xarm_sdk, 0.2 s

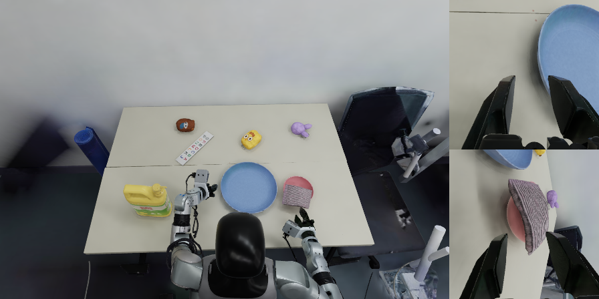R 270 -257 77, 91 9 -39, 40 -27 88, 40. L 375 106 78, 63 -37 -68, -21 -93 32, 33. Camera -103 40 1098, 55 2 -84, 5 -100 1
right.set_servo_cartesian([270.4, -257.4, 77.1, 114.2, -16.2, 88.3])
right.set_gripper_position(413)
left.set_servo_cartesian([374.7, 106.2, 78.3, 155.0, -41.6, 4.5])
left.set_gripper_position(342)

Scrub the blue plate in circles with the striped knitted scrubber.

right.set_servo_cartesian([269.1, -258.7, 73.0, 109.3, -12.1, 88.6])
left.set_servo_cartesian([400.1, 92.0, 79.6, 152.9, -41.9, 7.8])
left.set_gripper_position(336)
